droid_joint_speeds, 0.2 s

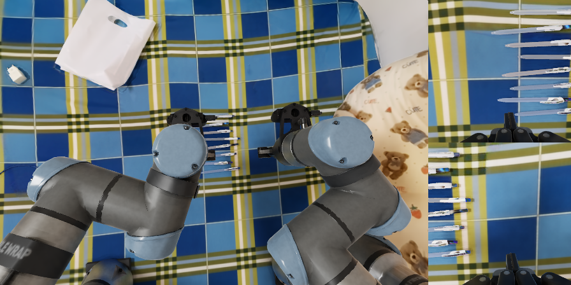R joints -58 -78 -131 -62 90 33, 370 -232 142, 0 0 -100, -3 -100 0, 0. L joints -113 -94 -117 -60 90 -21, 376 4 141, -1 0 -100, -3 -100 0, 1. Camera 355 -28 734, 10 -6 -99, -9 -100 5

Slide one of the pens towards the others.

[0.05, 0.01, -0.03, 0.02, 0.00, 0.04, 1.00, 0.02, 0.03, -0.04, 0.03, 0.00, 0.01, 1.00]
